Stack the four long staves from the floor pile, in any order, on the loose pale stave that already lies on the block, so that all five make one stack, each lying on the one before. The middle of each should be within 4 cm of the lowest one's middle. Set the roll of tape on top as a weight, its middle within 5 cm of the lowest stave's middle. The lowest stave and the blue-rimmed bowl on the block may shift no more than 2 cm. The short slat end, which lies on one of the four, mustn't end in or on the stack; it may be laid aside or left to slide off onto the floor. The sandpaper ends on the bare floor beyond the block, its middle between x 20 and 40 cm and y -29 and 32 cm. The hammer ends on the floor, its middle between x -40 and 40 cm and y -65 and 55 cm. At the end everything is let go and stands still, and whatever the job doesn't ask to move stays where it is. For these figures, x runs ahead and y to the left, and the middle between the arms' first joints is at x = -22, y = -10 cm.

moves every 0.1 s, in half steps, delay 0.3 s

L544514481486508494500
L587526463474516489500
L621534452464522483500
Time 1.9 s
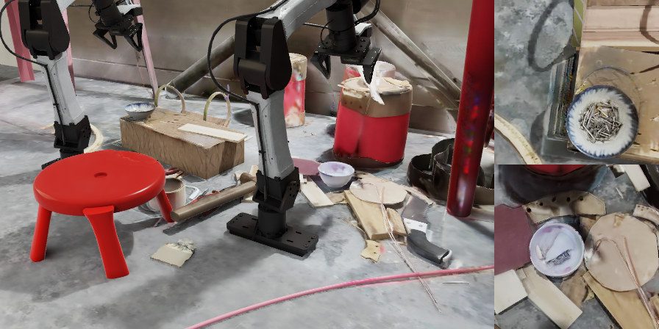C523 R560574551525588540586499449098 L411575644526588540585498448098

L633532448458522477500
L636526444457520475495
L639520442458520472495
L641514441457520471500
L644510442458520468500
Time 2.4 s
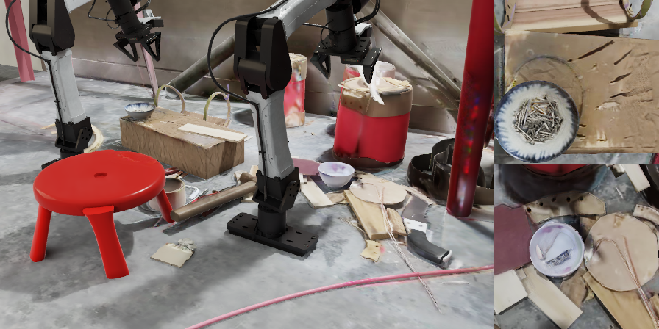C523 R560574551525588540586499449098 L429583637533593517577484439097

L645510444456520469500
L644508439455520470500
L644508439455522470495
L645506437455522470495
L645504437454524468500
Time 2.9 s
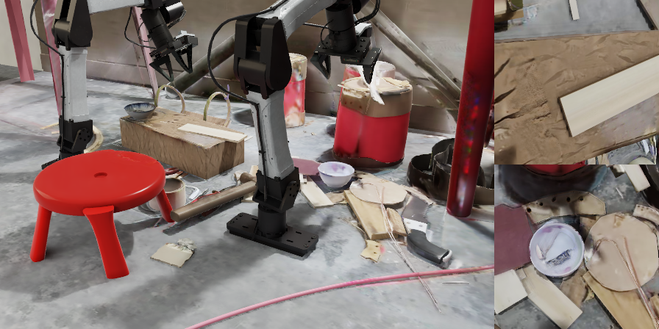C523 R560574551525588540586499449098 L455593626543589484565457437094

L644504435452524469500
L641504437450524470500
L640504435450524470500
L634510436450524470494
L626516435449526468494
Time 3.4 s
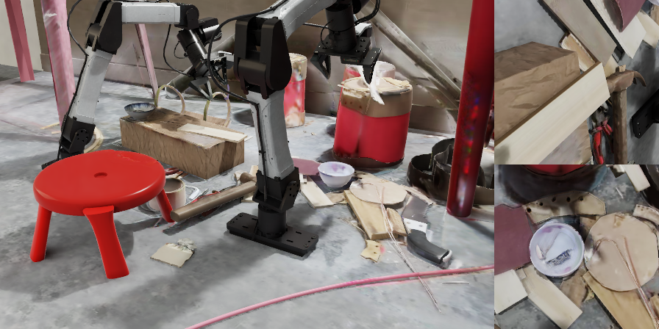C523 R560574551525588540586499449098 L483602615548574453549433444089

L613532440459518474500
L602544444471512479500
L585560446482506487500
L573574450486502491500
L550574458487500500500
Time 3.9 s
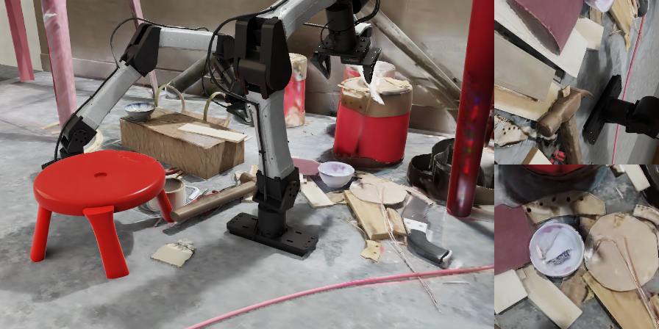C523 R560574551525588540586499449098 L508614604548552430532415458084

L530576464485500510500
L515550476487500509500
L508522485490500503500
L503502489493502499500
L503496489493502499500
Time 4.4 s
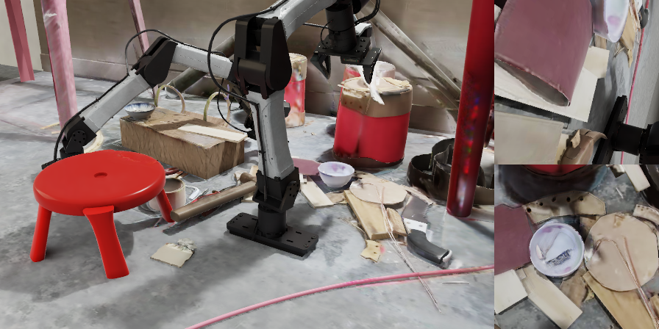C523 R560574551525588540586499449098 L521629597550548428527412461084

L503494489495502498500
L503494489495502498500
L502496490495504498500
L502496492
L503498496
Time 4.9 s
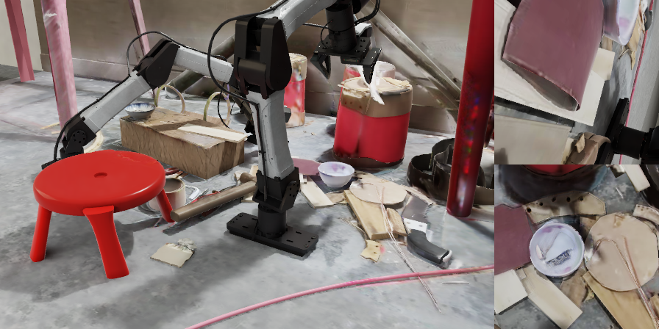C523 R560574551525588540586499449098 L521631597550547427529412462084

L504496500
L505492502
L504492503
hold
hold
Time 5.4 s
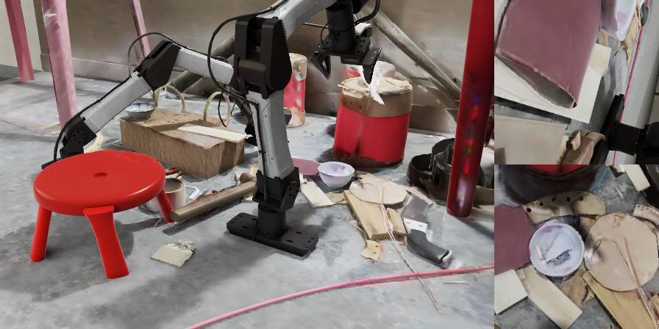C523 R560574551525588540586499449098 L521631595549546426529411465084

hold
hold
hold
hold
hold
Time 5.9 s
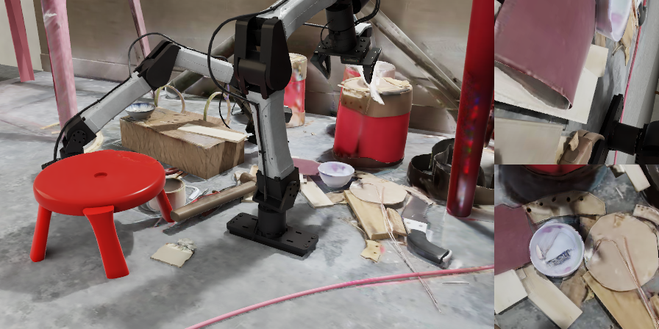C523 R560574551525588540586499449098 L521630596549545426527411464084

L514508475
L525514448
L519518447
L511524440496496514500
L516518453497494511500
L510514468498492513500
L511506469498492510500
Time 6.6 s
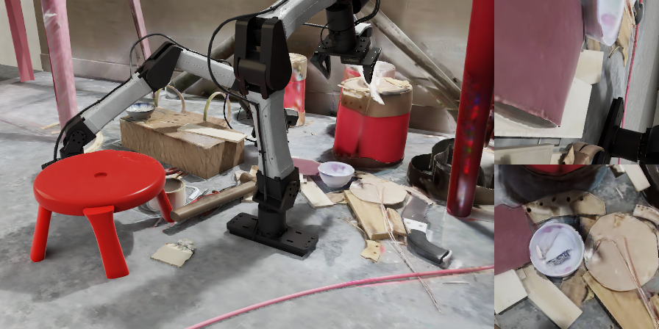C523 R560574551525588540586499449098 L526631588549544425522410462084

L510508472498494510500
L509506475498494510500
L507504483500494509500
L510504488501494506500
L511504490501494506500
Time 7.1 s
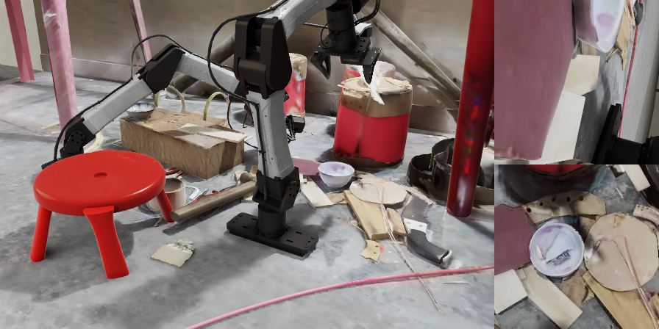C523 R560574551525588540586499449098 L530633580549544425524410463084

L511504492502494504500
L513504491502494504500
L514504488502494504500
L513506491502496504500
L512504496
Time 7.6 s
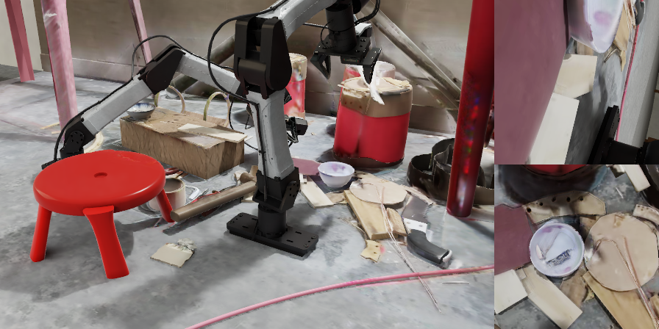C523 R560574551525588540586499449098 L531633577549544425526410464084

L507506501
L505504504502494504500
L503504505502494504500
L502504504502494504500
L502504504
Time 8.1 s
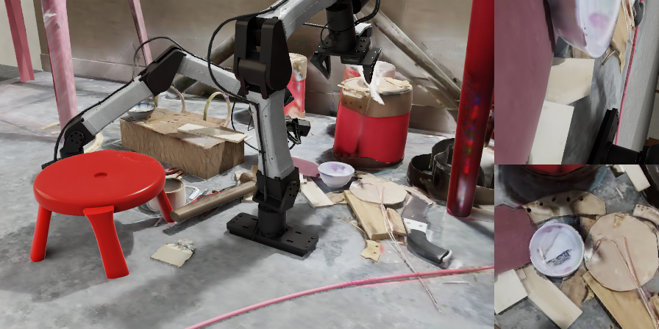C523 R560574551525588540586499449098 L532633575548544425525410464084

L499504503
L498504501
L497502499
hold
L499496498
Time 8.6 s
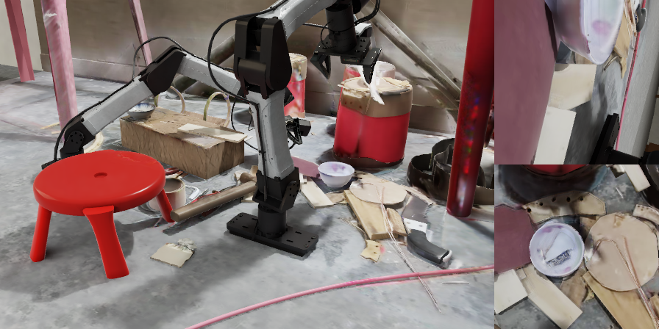C523 R560574551525588540586499449098 L533634576550545426527411464084

L499492498
L500492500
L500492500
L500492500499502498460
L500492500499502498460
L500492500499502498460
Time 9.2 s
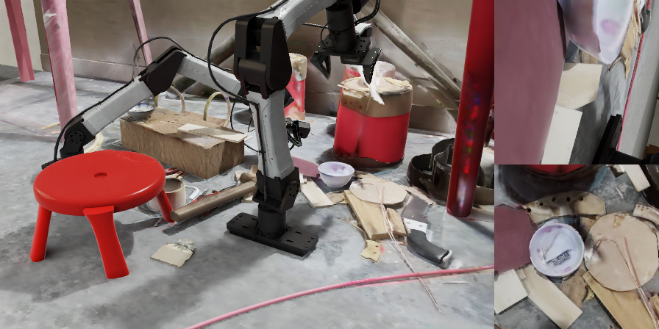C523 R560574551525588540586499449098 L533635575549546426529411464084

L500492500499502498460
L500492500501502497468
L502490499500502496490
L503490501
L503490501
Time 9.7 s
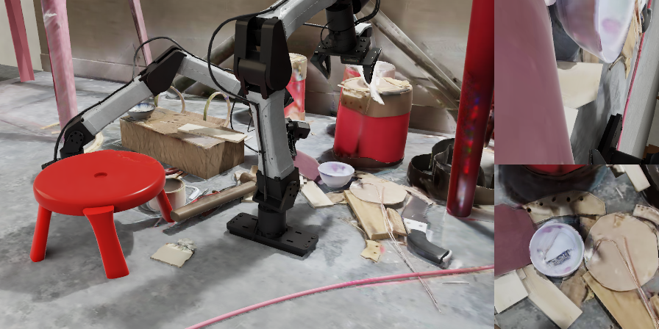C523 R560574551525588540586499449098 L532635575549546426529412464006

L503490501
L499444507
L494400514
L494366535501500493500
L495346550502500487500
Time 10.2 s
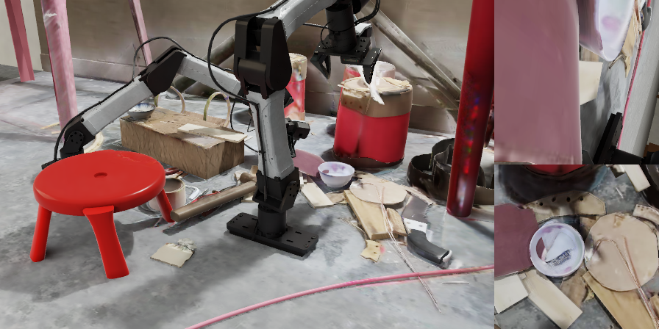C523 R560574551525588540586499449098 L532635575548546426529412464000

L504378584504478482500
L511432607507458483500
L503502616500442504500
L499542618492432520500
R476534527496488502500 L502558619490426523500
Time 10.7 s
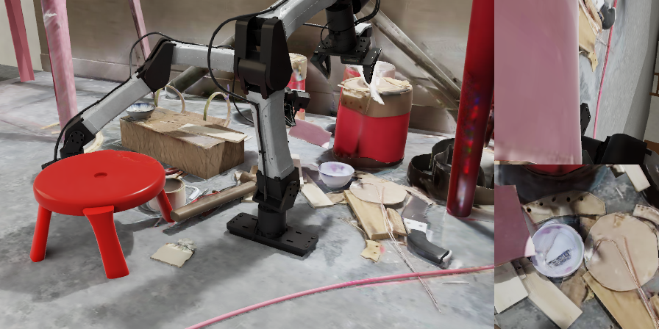C523 R560574551525588540586499449098 L532612581553543427523410463000

R452570555493474504500 L502554623488422524500
R434596571489466506492 L503542630490420519500
R426600571487464505492 L505532633492418515500
R428598570488466504493 L502530637491416514500
R430604573487466505500 L501532640492416511500
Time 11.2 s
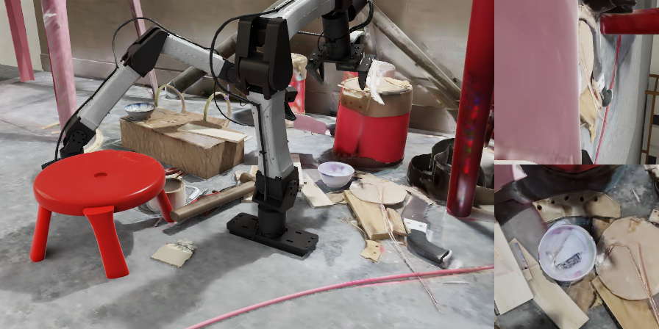C523 R556581557520589540591498458096 L535617601577542452534409475000

R432610572485466506494 L499540632494418510500
R429610571483466507495 L499550623494422510500
R434610571487472505500 L499578596494440510500
R438610576490478503500 L498608573492460511500
R452594559492488502500 L496630552492474515500
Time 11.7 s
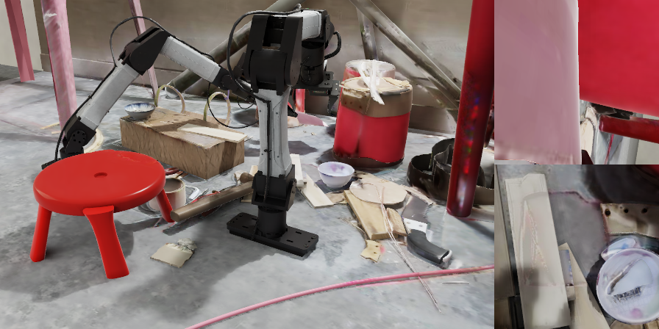C523 R541602573507592537599499484085 L538620621590542488542409492000

R464578544493496504500 L491640539490480519500
R482546521 L491602534493482513500
R490524507 L489566531496484509500
R496512500 L488550529496486509500
R496510500 L487552527496486509500
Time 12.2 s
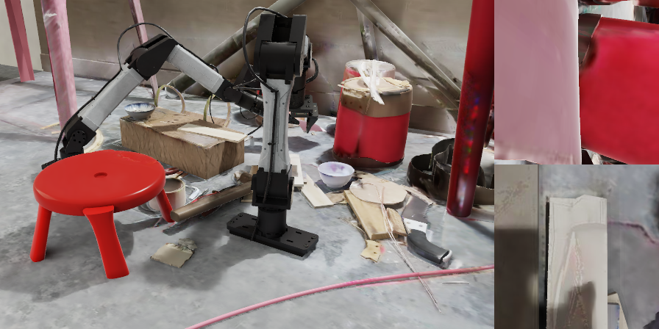C523 R531621588501594534600500497083 L540630628590543501543410500000

R496510500 L487552527496488509500
R496510500 L487552527496488509500
R495510498 L487548523496490509500
R496508500 L489538517497492506500
R497504499 L493520508497496504500
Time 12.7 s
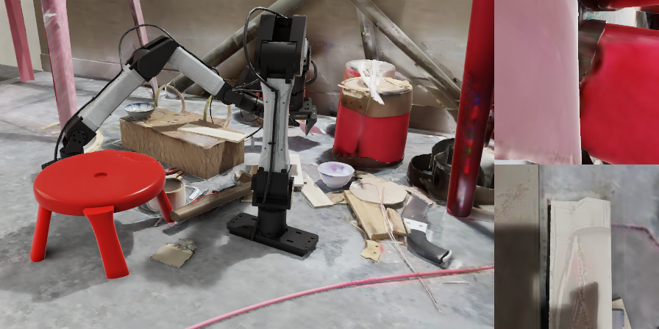C523 R531622588501594534600501496083 L540631629590543502543410501000

L496510500
L498506496
L498504496
hold
hold
